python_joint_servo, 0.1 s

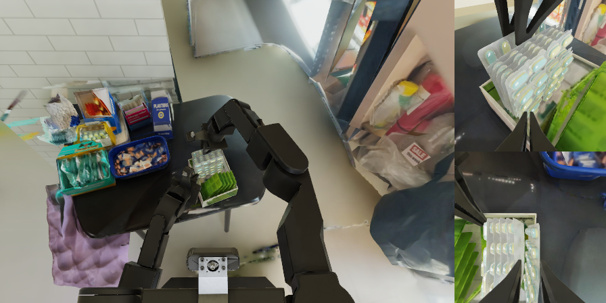R joints -74 -2 76 -26 -26 79 20, 533 47 111, -16 42 -90, 94 34 -1, 19. L joints 3 -6 -14 100 10 -13 -40, 447 76 71, 78 -42 -47, -47 -88 0, 2. Camera 6 -12 1155, 45 -2 -89, 0 -100 2
right.servo_j([-1.284, -0.041, 1.320, -0.452, -0.462, 1.376, 0.349])
right.gripper.move(0.019)
left.servo_j([0.058, -0.100, -0.241, 1.751, 0.166, -0.228, -0.704])
left.gripper.move(0.002)

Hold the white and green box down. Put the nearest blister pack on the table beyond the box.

right.servo_j([-1.286, -0.049, 1.337, -0.446, -0.427, 1.360, 0.317])
right.gripper.move(0.018)
left.servo_j([0.058, -0.106, -0.242, 1.751, 0.172, -0.233, -0.724])
left.gripper.move(0.003)
